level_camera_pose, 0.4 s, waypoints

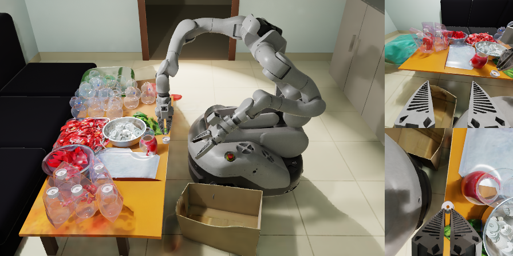R -152 1106 1579, 0 100 0, -99 0 -11, 15. L 16 1020 1311, -75 66 -7, -10 0 100, 118. Camera 1470, 0 56 83, 100 0 0
R462777645500600500401500489015 L504755578425566493490500600118

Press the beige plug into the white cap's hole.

R462779645501600500401501489009
